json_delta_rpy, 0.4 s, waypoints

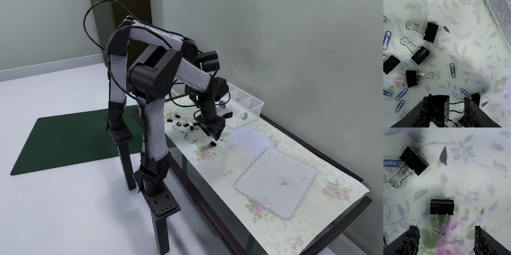R 299 -107 58, 22 -1 -98, 17 -98 5, 45. L 333 41 118, 19 -5 -98, 81 -56 18, 28. Camera -153 -679 631, 42 69 -59, 85 -52 0

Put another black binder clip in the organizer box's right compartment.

{"right": {"position": {"x": -4.9, "y": 2.7, "z": -5.7}, "rotation": {"roll": 2.3, "pitch": -0.9, "yaw": -3.6}, "grip": 0.48}, "left": {"position": {"x": 127.3, "y": -44.6, "z": 39.7}, "rotation": {"roll": -7.5, "pitch": -8.1, "yaw": 25.9}, "grip": 0.00}}
